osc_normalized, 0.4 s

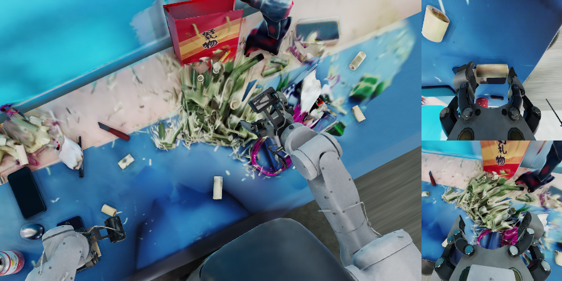R 454 -245 191, 80 12 -59, 16 -99 1, 121. L 337 350 38, 0 0 -100, -100 7 0, 66. Camera 210 28 1276, 20 -10 -97, -46 -89 0

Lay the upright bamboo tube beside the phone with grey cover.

[0.000, 0.000, 0.000, 0.000, 0.000, 0.000, -1.00, -0.006, -0.010, -0.034, 0.000, 0.000, 0.000, 0.16]
